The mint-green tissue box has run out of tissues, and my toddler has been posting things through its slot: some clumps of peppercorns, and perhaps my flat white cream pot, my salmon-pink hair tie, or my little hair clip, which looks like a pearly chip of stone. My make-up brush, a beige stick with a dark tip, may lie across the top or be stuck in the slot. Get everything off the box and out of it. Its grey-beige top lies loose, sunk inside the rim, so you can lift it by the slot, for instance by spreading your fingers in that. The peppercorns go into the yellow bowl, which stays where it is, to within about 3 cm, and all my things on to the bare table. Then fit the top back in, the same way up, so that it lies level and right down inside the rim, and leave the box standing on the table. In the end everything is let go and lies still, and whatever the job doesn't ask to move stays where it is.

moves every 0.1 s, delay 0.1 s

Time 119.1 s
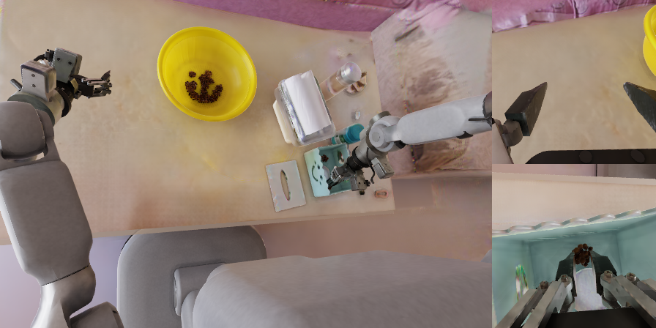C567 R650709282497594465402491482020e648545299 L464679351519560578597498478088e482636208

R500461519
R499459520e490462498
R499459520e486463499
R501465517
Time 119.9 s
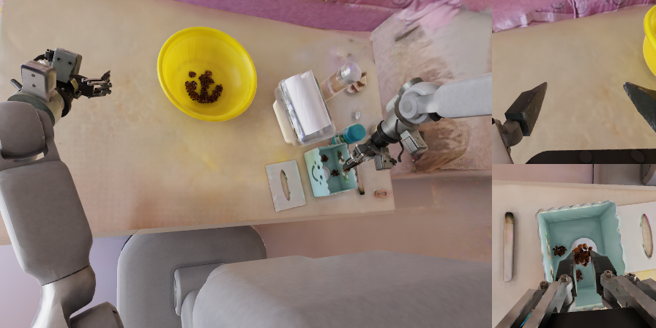C567 R650685294497594466402490482020e644524296 L464679351519560578597498478088e482636208

hold
hold
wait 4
R486495500503500500490
R472490501505500500490
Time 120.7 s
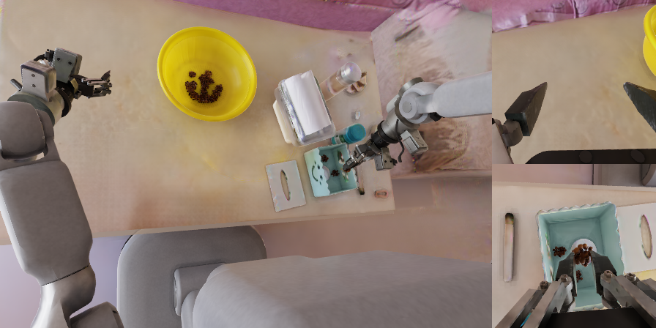C567 R649684293497594467402491482020e642523297 L464679351519560578597498478088e482636208

R475490500503499501490
R473493501503499501490e481488503
R468495502504500500490e478489504
R464495500504498500490
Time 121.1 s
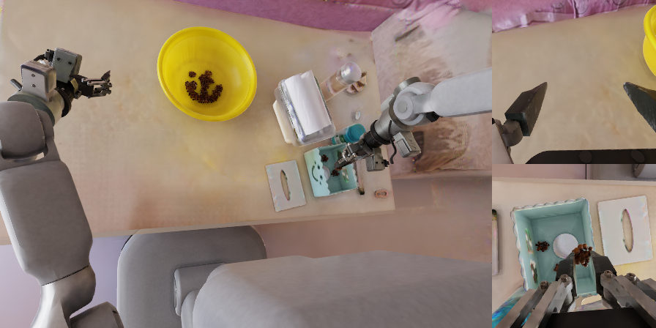C567 R637681294497596473402492482020e637517297 L464679351519560578597498478088e482636208

R475497500503499501490
R474497500503499501490
R468498502504499500490
R460498501505499501490
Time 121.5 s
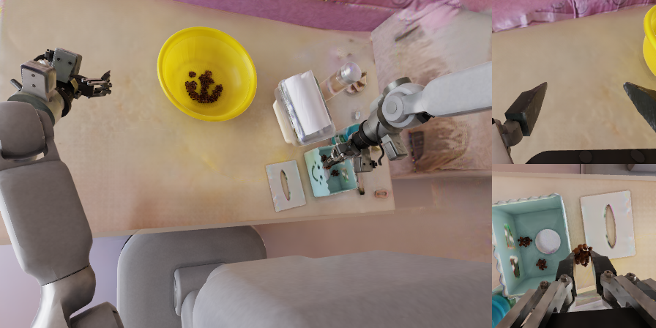C567 R627680295497597477402493482020e632515298 L464679351519560578597498478088e482636208

R473498500503499501490
R474498501502499501490
R469499507504499500490
R462499508505499501490e495500501
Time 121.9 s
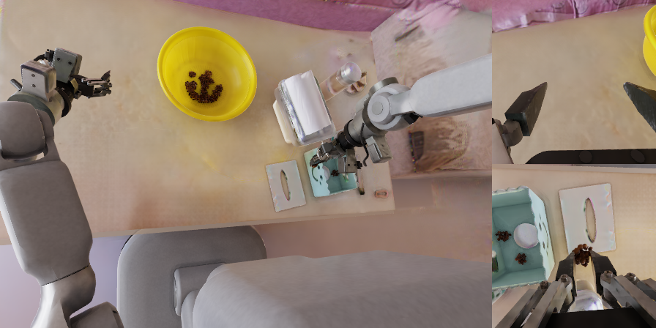C567 R615680296497598482402493481020e628514299 L464679351519560578597498478088e482636208

R474499504503499501490e504502500
R473499506503499501490
R469500512504500501490
R463500515505499501490e495505504
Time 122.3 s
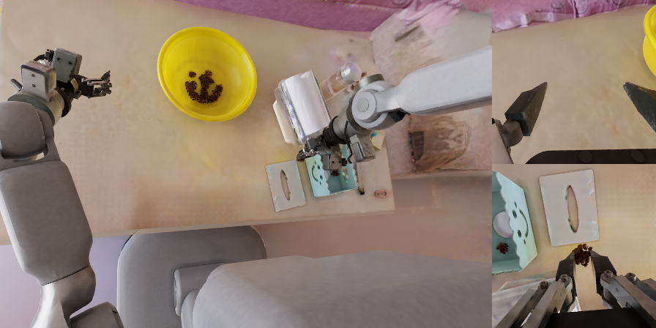C567 R604680300496599488402494481020e626514300 L464679351519560578597498478088e482636208

R477500511503499500490e504506502
R475500513503500502490
R473500520505500501490
R469500524505499501490
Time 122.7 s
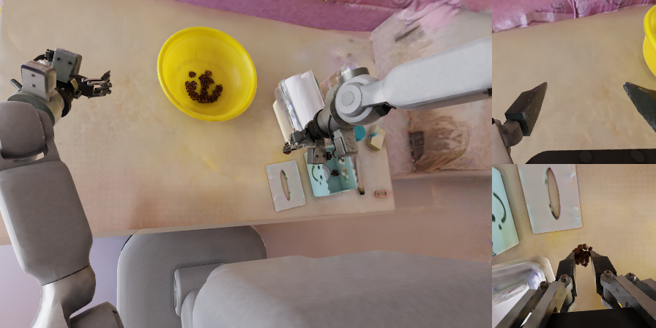C567 R592680307496600494402495480020e624517301 L464679351519560578597498478088e482636208

R478500516503499501490e504509503
R481501518504500500490e509512503
R476501522504501501490
R470500528505500502490
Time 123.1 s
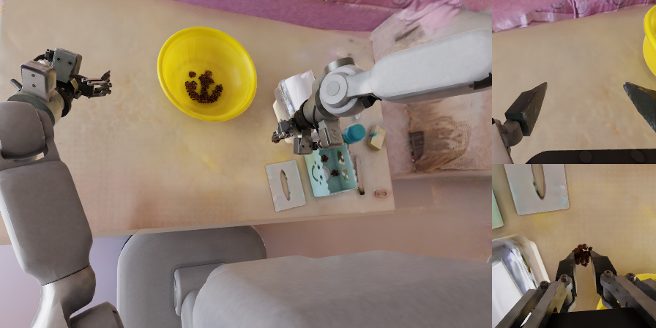C567 R583680315496600500402496480020e623520303 L464679351519560578597498478088e482636208

R480500520503499501490
R481500519503499500490e503512504
R478501524504500500490e504516505
R471500528504500502490
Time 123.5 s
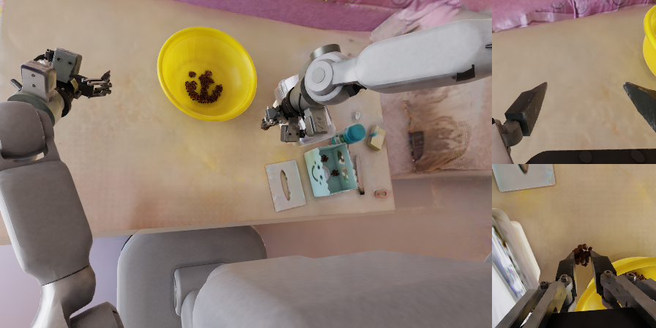C567 R577680323496600504402497479020e621522304 L464679351519560578597498478088e482636208

R481500519503500501490
R481500519504500500490
R478501524504500500490e499517505
R472500528505500501490e500521505
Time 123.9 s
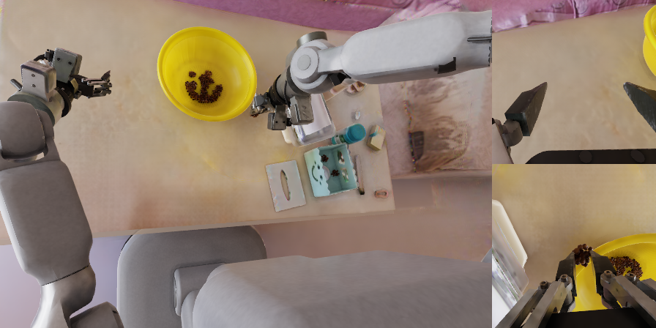C567 R569680332496599509402498479020e618526306 L464679351519560578597498478088e482636208

R480501518503501502490
R481502519503500501490
R477503524504499500490
R472503528505499501490e493522505
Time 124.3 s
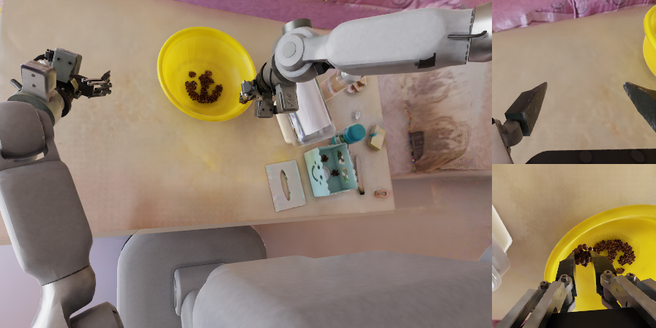C567 R561680341495599515402498479020e617532308 L464679351519560578597498478088e482636208

R481502518504500501490e504522503
R483511515
R482518519502501501490
R478521523503500500490
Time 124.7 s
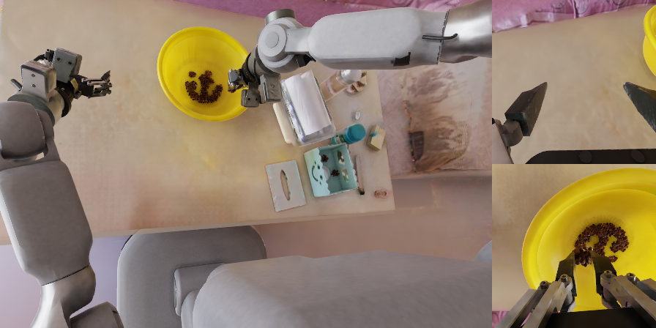C567 R553683350494598519402499479020e614541309 L464679351519560578597498478088e482636208

R485514514e497528502
R491518508e504531501
R494524504
R496524503
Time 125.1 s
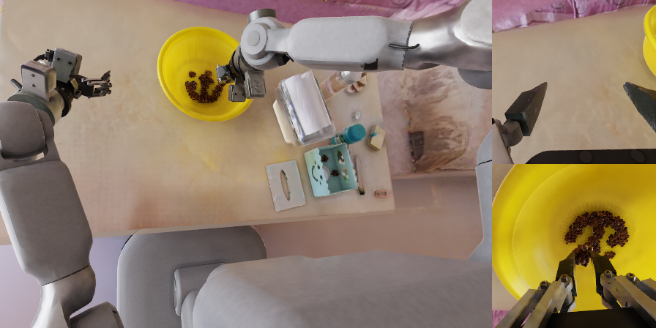C567 R548692356494598521402499478020e610552310 L464679351519560578597498478088e482636208

R495519503
R497515504e499519499
R499513502e502517498
R499510501
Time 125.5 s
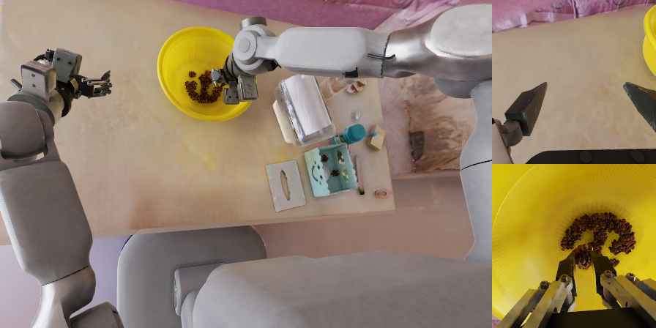C567 R547698357495598521402499478020e608559310 L464679351519560578597498478088e482636208

R500508501
R499507502
R498508501
R500508501
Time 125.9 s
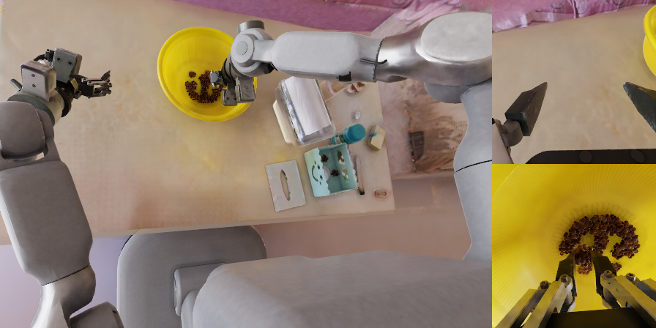C567 R546701357494598521402499479020e608562309 L464679351519560578597498478088e482636208

R500507500
R501504500500500500519e503507499
R500501500500500500519e504505499
R500500500500500500516
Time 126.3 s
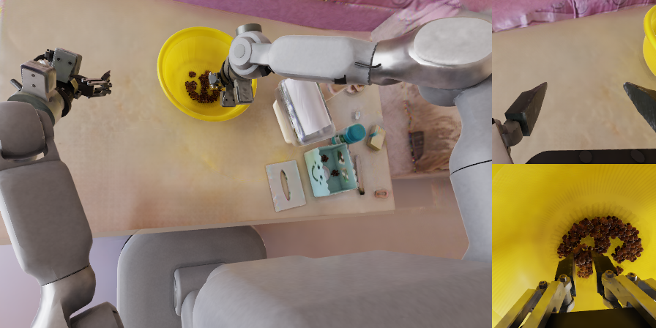C567 R546703357494598521402499478027e608564309 L464679351519560578597498478088e482636208

R500500501500500500506
hold
hold
hold
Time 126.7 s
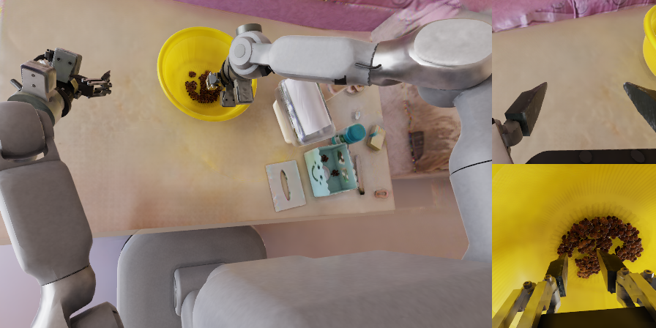C567 R546703357494598521402499478038e609564309 L464679351519560578597498478088e482636208

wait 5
R503485497
R506470494
R510456490501499499500
R514450484
R517461479500499499500
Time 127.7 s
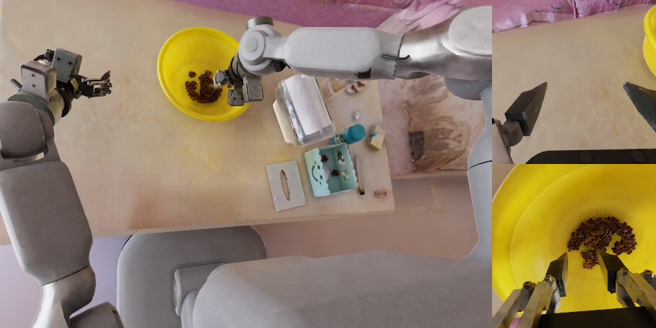C567 R550691353496598521402501479038e615556309 L464679351519560578597498478088e482636208

R520474478
R521481476500499499500
R514489485
R515495484501499499500e517497496
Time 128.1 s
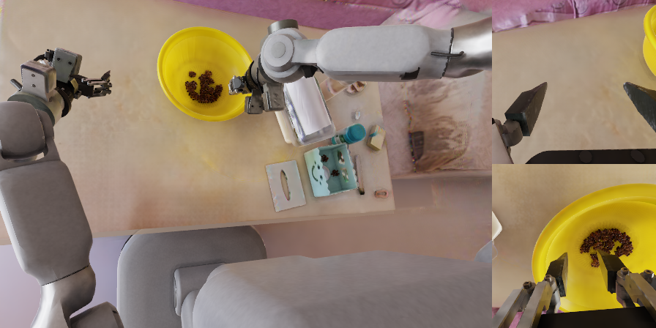C567 R558681344497598521403502478038e626545308 L464679351519560578597498478088e482636208

R522497478501499498500e521497495
R525497471
R515498482
R517499483500499499500
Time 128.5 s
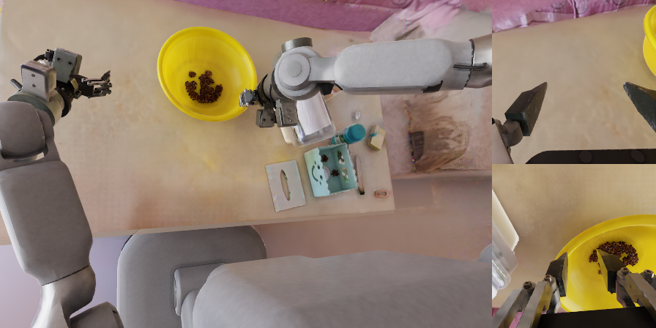C567 R565680336498598521403503477038e633544306 L464679351519560578597498478088e482636208

R521498479
R527499472500500498500
R517500481
R516500481
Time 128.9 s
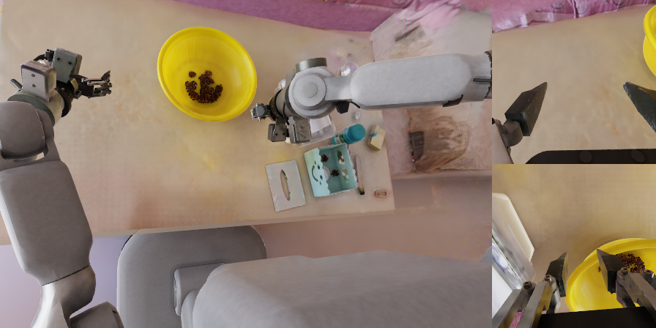C567 R573680327500598521403505477038e640542303 L464679351519560578597498478088e482636208

R522498479500499499500
R528499472e515491492
R516499482
R517500482500499498500
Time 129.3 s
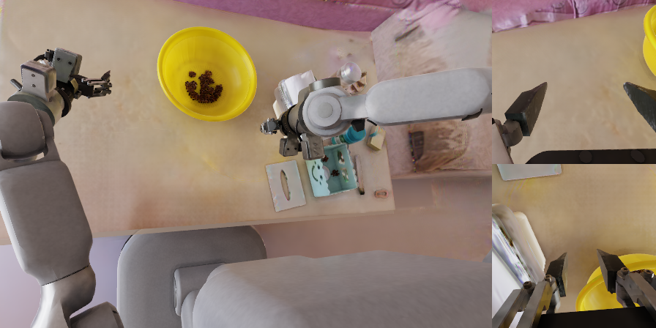C567 R580679319501598521403506476038e644540300 L464679351519560578597498478088e482636208

R522499480
R528500473500500498500
R519499482
R519500484
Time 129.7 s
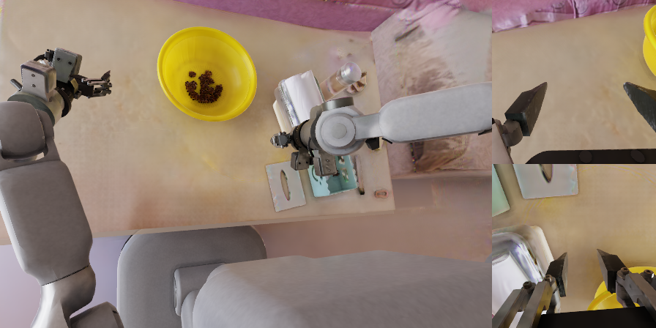C567 R588679311503598522403508476038e649538297 L464679351519560578597498478088e482636208

R526499485500499499500
R533500479500500498500
R521500486
R523501488499500499500
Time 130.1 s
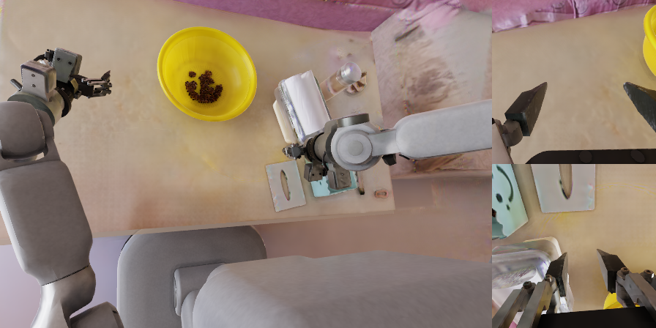C567 R599679304504597522404510475038e657537292 L464679351519560578597498478088e482636208

R530500492
R537501488500500498500
R523500492e510494490
R523501495
